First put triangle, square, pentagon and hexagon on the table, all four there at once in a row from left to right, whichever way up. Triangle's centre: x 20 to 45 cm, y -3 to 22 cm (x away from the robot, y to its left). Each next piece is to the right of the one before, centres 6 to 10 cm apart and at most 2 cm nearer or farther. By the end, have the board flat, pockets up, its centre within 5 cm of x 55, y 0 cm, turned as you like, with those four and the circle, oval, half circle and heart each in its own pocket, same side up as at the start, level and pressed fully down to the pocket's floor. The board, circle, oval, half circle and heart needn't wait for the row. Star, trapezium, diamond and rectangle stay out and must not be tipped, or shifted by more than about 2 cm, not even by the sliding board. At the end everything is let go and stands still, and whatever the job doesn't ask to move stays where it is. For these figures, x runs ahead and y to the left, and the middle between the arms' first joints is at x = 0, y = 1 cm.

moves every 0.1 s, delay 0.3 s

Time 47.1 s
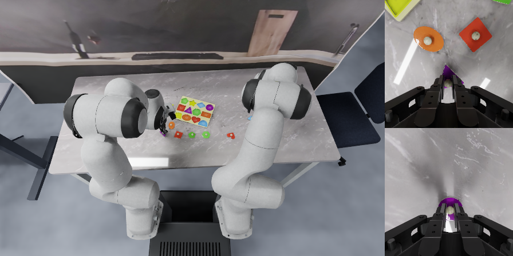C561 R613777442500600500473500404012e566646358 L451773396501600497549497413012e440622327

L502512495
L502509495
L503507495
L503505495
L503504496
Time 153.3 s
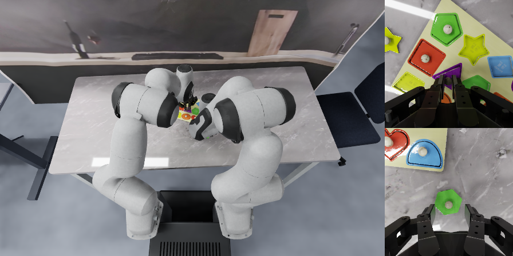C561 R514776394500600499598500479046e539622330 L485775438500600499596500528012e459641349

hold
R500497499
R500496499
R500496498
R501496498
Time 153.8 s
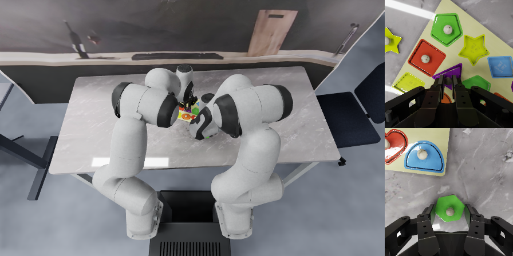C561 R513778395500600498598500479046e539624334 L485775438500600499596500528012e459641349

R501496498
R501496498
R501496498
R501496498
R501496498 L500503500
R501496498 L500506500
R501496498 L500506500
R500496498 L500506500
R500496498 L501504501
R500496498 L501503502
R501497498501499500460 L501503502
R501497498501499500460 L501503502
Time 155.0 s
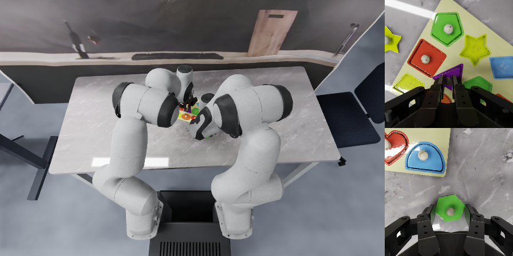C561 R513778395500600499598500480046e539624334 L485776438499600499596501527012e460641350

R501497498500500500460 L501503502
R502499496500500500470 L501503502
R501500496500500500486 L501503502
R501500496499500500488 L501503502
R501500496499500500488 L501503501
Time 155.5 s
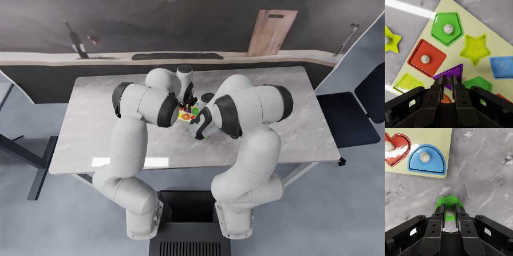C561 R513777396500600500598500480012e539624333 L485776438499600499596501527012e460641350

R501500496499500500488 L501502501
R501500496 L500502500
R501500496 L500502500
R501500496 L500502499
R501500496 L500502499
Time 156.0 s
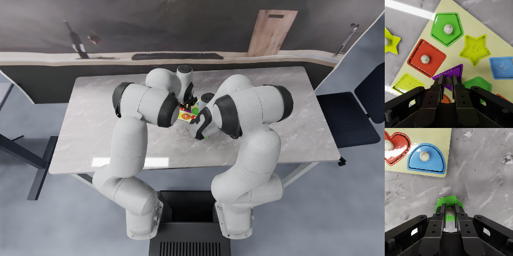C561 R513777395500600499598500480012e539624333 L485776439499600500596501527012e460641350

R501500496 L500502499
R501500497 L500502499
R501500498 L500502499
L500502499
L500502499
L500502499
L500502499
L500500499499500499522
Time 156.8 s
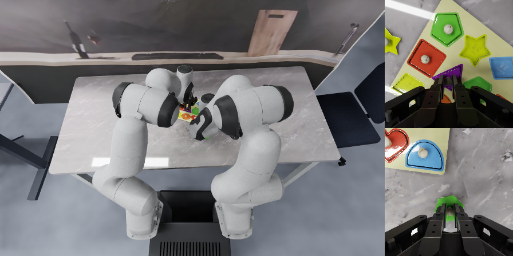C561 R513777395500600499598500480012e539624333 L485776439499600500596501527012e460641350

L500498499499500499522
L500498499499500499522
L501496500500500499513
L501487500
L501479500
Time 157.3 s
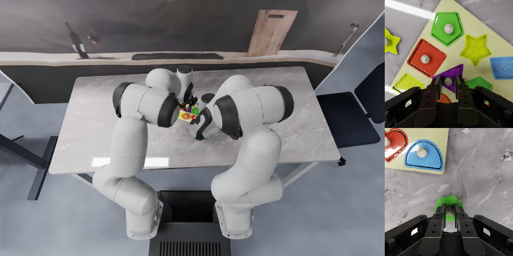C561 R514777394500600499598500479012e539624333 L485777438499600499596501528032e460641350

R500493501 L501459499
R500486501 L501440499
R499475501 L496420495
R499466502 L491407491
R501467505 L468412480499503501500
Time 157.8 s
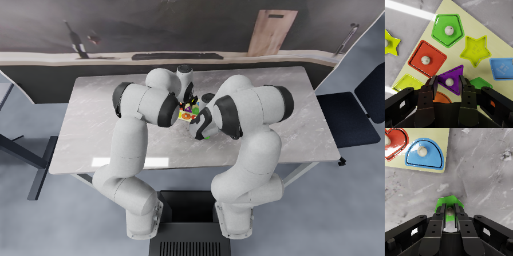C561 R514777394500600498598500480012e539623331 L486774440500600500596500528034e458639348

R503471507503501499490 L449422470498506501500
R508482520502504499490 L420446453498511501500
R512491531502507500490 L399466438498515500500
R508498555501513500490 L390480425498518499507
R504503576500518500490 L391486418499519499507
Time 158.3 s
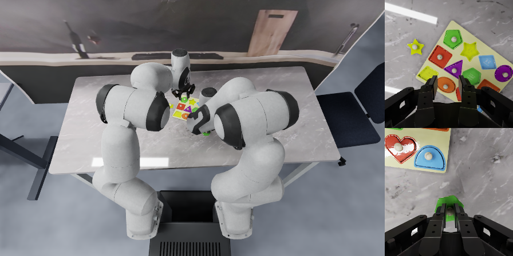C561 R514767396500600498598500479012e539620325 L476748439499600501597500524034e450629337

R484510592500522500490 L407487416500521498509
R467518600499522500490 L423486416500521497500
R456527590499519499490 L443486419501521497500
R451532578498516498490 L456487423502521497500
R464534555499511497490 L473489434502518497500
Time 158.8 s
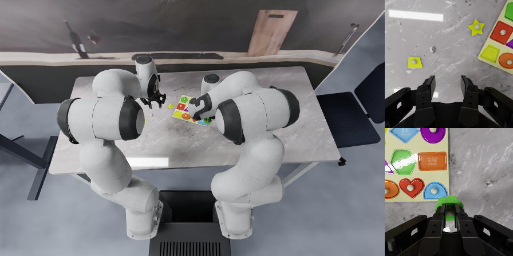C561 R513761417498600500592502460012e539623331 L436746417498600498600502504043e436619319

R479532538500507496490 L484490443502516497500
R494529524500504496490 L494491458502512497500
R504525516501503496490 L499492470502509498500
R507521513501502496490 L501493479502506498500
R506519512502502495490 L502494485502505499500
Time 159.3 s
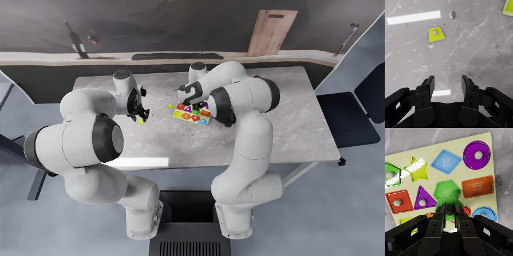C561 R498769434496600498586502449012e536633348 L423745397498600498599501486043e428616302

R504517512502501496490 L501495487501504499500
R503516512503501496490 L501495487501504499500
R502515512503501496490 L501495487501504498500
R502514512503501496490 L501495487501504498500
R502514512503501496490 L501495487501504498500
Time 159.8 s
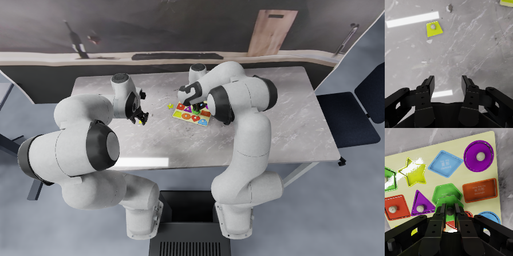C561 R499771434496600496585501448012e536636351 L423744395498600498599501483043e427616297

R502514513503501496490 L501495487501504498500
R502514513503501496490 L501495488501503498500
R502513513503501496490 L501494489501502498500
R502513513503502496490 L501493491
R502513512503502496490 L501493492
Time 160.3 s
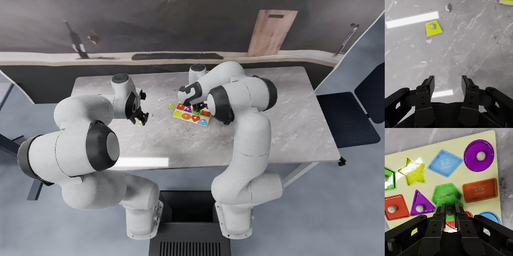C561 R499772434497600496586501448012e536636351 L423745394499600498598501482043e427616297

R502513512503501496490 L501493492
R503513512503501496490 L500494492
R503513512503501496490 L500494492
R503513512503501496490 L500495493
R503513512503501496490 L500497495
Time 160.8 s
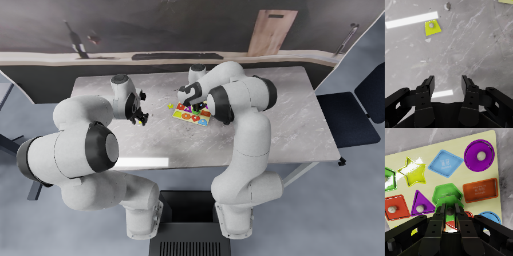C561 R499772434497600496586501448012e536636351 L423744394499600499598500481043e426616296

R503513512503501496490 L500498496
R501513511503501497490 L500499496
R500510508 L499499497
R499506505 L499499497
R500501504 L499499497
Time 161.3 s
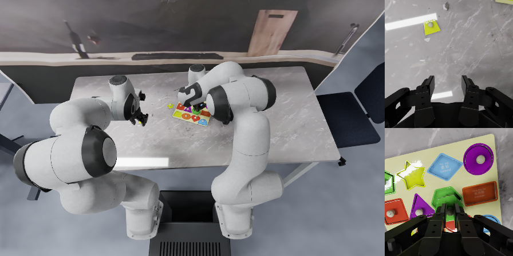C561 R500774436499600498585500448012e535637352 L423743393500600500598500481043e426616293

R501498503 L499499497
R501497502 L499499497
R501498501 L499498497
R501498501 L500498498
R501498501 L500498498
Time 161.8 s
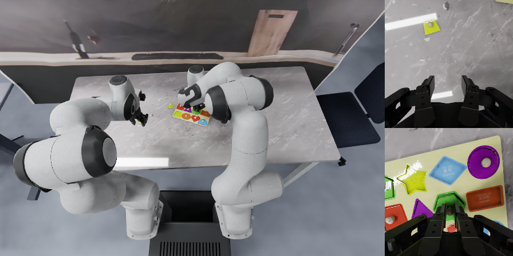C561 R499775437500600499585500448012e534639354 L423743392500600499598500481043e426616293

R501498501 L500499498
hold
hold
hold
hold
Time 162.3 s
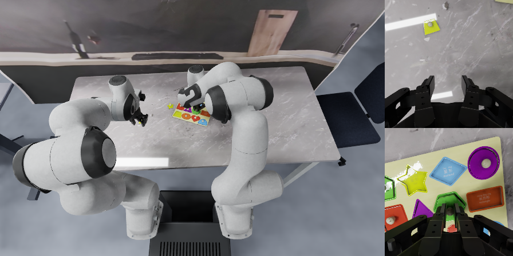C561 R499775437500600499585500448012e534639354 L423743392500600500598499481043e425616293

hold
R501500499
R501501498500501500490
R501502498
R501502498
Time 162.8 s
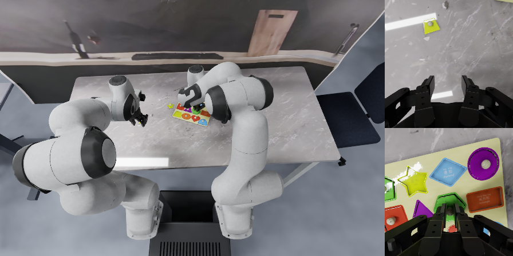C561 R499775437500600499585500447012e534639354 L423743392500600499598500481043e425616293

R500502498
R500502498
R500502498
R500502498
R500502498
R500502498
R500502498
R501501499
hold
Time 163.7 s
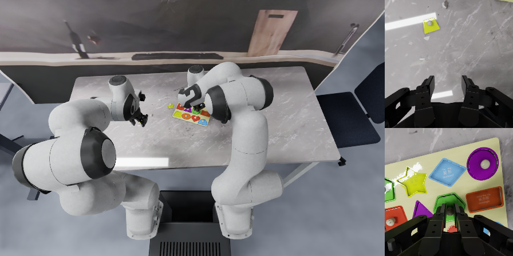C561 R500776437500600499585500447012e534639354 L423743392500600499598500480043e425616292

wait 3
R500502500
R500505500
R500505500
R500505500
R500504500
R500503500
R500503500
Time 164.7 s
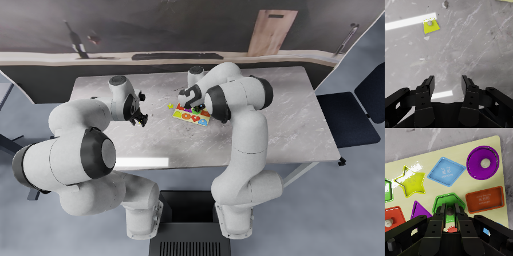C561 R500777437500600499585500447012e534639354 L423743392500600499598500480043e425616292

R500503500
R500503500
R500503500
R500503500
R500503500
R500503500
R500503500
R500503500
R500503500
R500503500
R500501500500500500522
R500499500500500500522
R500498500500500500522
R500497500500500500513
R500488500
R500480499
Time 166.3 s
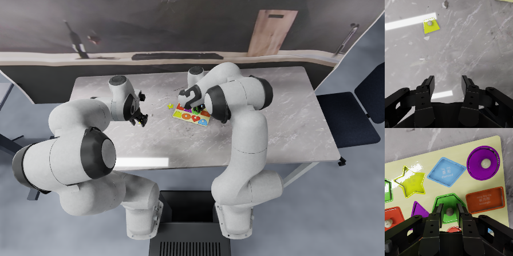C561 R500777437500600500585500447033e534639354 L423743392500600499598500480043e425616292

R500462499
R500443499
R498423497
R496410493
R485415483498500501506
R476425473498501502506
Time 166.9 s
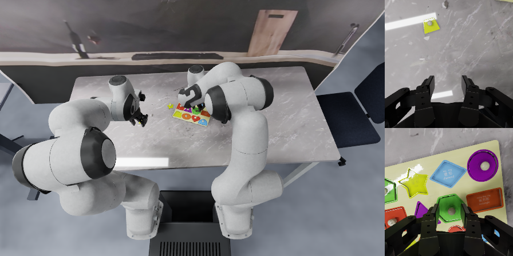C561 R500771438501600501585500447034e534636351 L423743392500600499598500480043e425616292

R469447465497501503511
R466466459497501503506
R473480462497501503506
R482486468497501502500
R491486477497501502500
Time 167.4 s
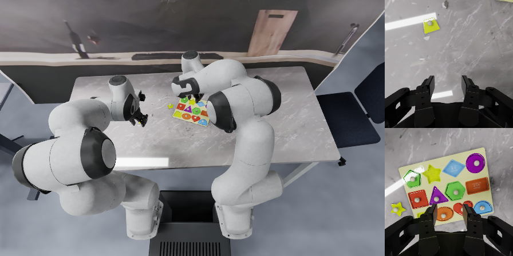C561 R493749435501600502585500447045e534628341 L423743392500600499598500480043e425616292

R497484484498501502500
R499483488498501503500
R499482488498501503500
R499482488498501503500
R499482488498501502500
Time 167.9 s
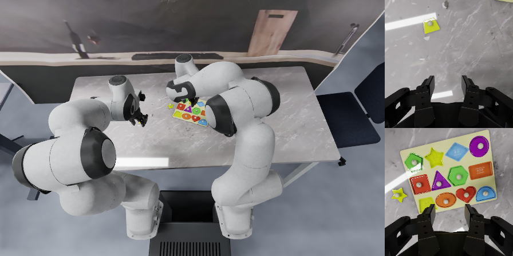C561 R488750430502600501585499447046e533627337 L423743392500600499598500480043e425616292

R499482488
R499482488
R499482488
R499482488
R500484489
R500487491
R501493494
R501498497
R501501498
R501502499
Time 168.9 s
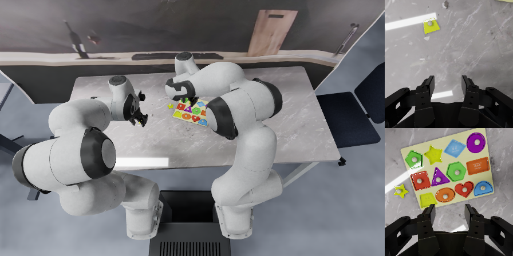C561 R488746428501600500584499446046e534625335 L423743392500600499598500480043e425616292

hold
hold
hold
hold
hold
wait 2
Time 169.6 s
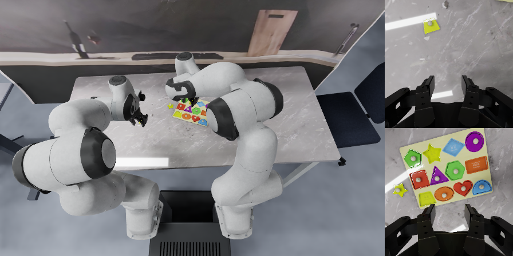C561 R488746427500600499584499446046e534625334 L423743392500600499598500481043e425616292

hold
hold
hold
hold
hold
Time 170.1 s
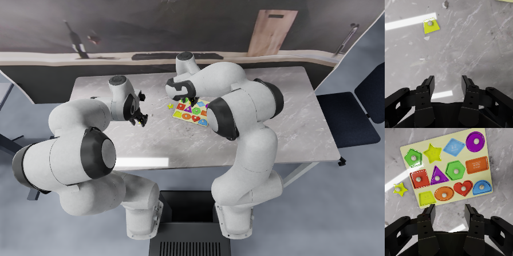C561 R488746427500600499585500447046e534625334 L423743392500600499598500481043e425616292

hold
hold
hold
hold
hold
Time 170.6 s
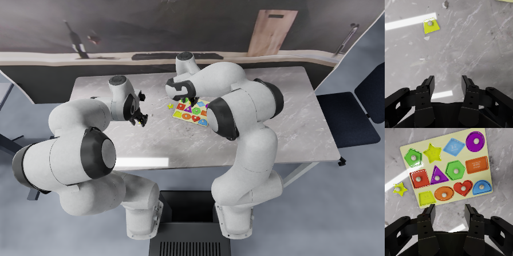C561 R488746427500600499585499447046e534625334 L423743392500600499598500481043e425616292

hold
hold
hold
hold
hold
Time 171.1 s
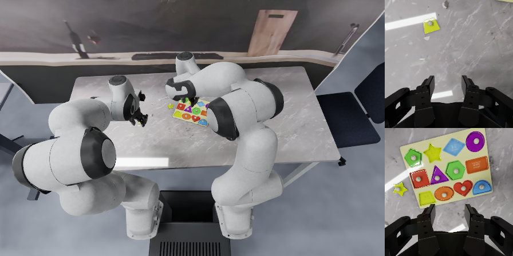C561 R488746427500600499585499447046e534625334 L423743392500600499598500481043e425616292

done
